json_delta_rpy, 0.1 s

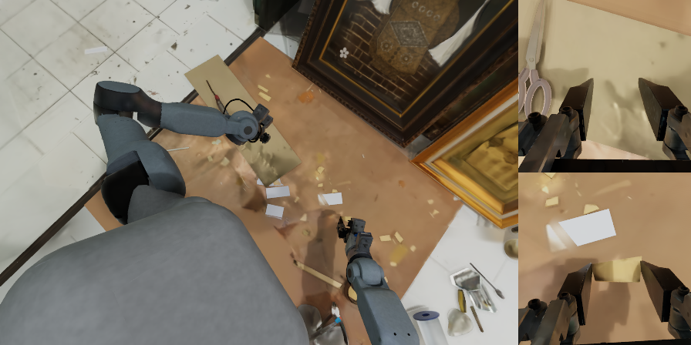R 469 -70 89, 43 49 -76, 75 -66 0, 43. L 382 394 133, 35 12 -93, 31 -95 0, 38. Camera 108 11 1199, 15 23 -96, 84 -55 0

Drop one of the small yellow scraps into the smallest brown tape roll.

{"right": {"position": {"x": -10.7, "y": -25.9, "z": 0.3}, "rotation": {"roll": -0.1, "pitch": -0.1, "yaw": -0.8}, "grip": 0.32}}
